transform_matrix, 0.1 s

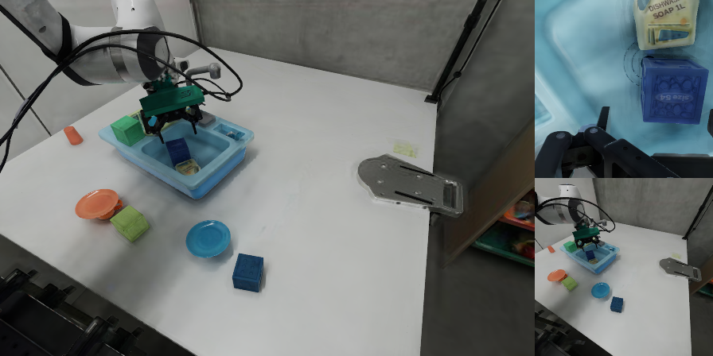R 664 99 104, 3 -1 -100, -76 65 -3, 88. Camera 215 -373 572, 63 28 -72, 41 -91 0
matrix: -0.646 -0.763 0.033 0.664 -0.763 0.646 -0.011 0.099 -0.013 -0.032 -0.999 0.104; gripper: 0.088

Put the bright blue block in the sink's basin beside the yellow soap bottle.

matrix: -0.648 -0.762 0.000 0.646 -0.762 0.648 0.001 0.098 -0.001 0.001 -1.000 0.171
